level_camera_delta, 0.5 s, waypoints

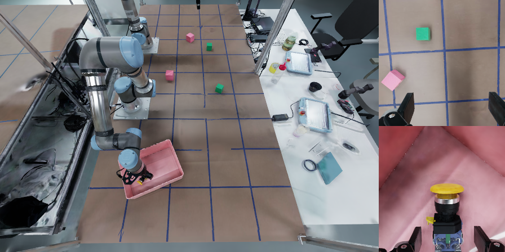R -267 979 224, 0 100 0, -88 0 48, 66. L 68 606 1364, 11 99 -1, -3 -1 -100, 87. Camera 1012, 0 87 49, 100 0 0

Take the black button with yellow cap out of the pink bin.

R500502500500500500434
